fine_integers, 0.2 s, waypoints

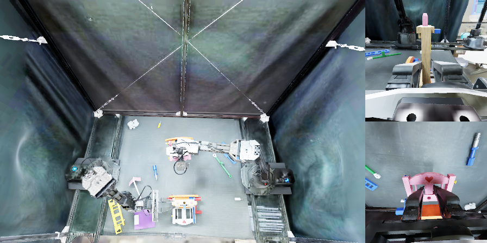R 112 5 105, 7 -1 -100, -9 100 -2, 22. L -168 32 108, 4 -100 1, -100 -4 1, 15. Camera -262 9 1215, 47 -1 -88, 2 -100 2
11197,458,10503,-1439,30733,-268,2180,-16824,3209,10810,12361,-11746,12338,1481

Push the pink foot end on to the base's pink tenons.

5236,-307,15033,-1299,30908,13,0,-16824,3209,10810,12367,-11736,12341,0
